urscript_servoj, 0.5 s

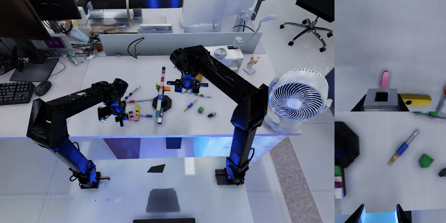R joints 33 103 100 -75 7 39, 328 -116 179, 20 -2 -98, -11 -99 -1, 31. L joints -23 91 60 -46 -3 -125, 291 183 58, 17 -5 -98, 96 21 15, 28. Camera -195 -25 835, 54 0 -84, -3 -100 -1
servoj([0.5775, 1.7896, 1.7444, -1.3170, 0.1295, 0.6838]) # right
rq_move(166) # right
servoj([-0.3930, 1.5868, 1.0425, -0.8049, -0.0562, -2.1735]) # left
rq_move(174) # left

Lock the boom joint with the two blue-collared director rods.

rq_move(162) # right
servoj([-0.1848, 1.5814, 0.9965, -0.9207, -0.0204, -2.1269]) # left
rq_move(255) # left
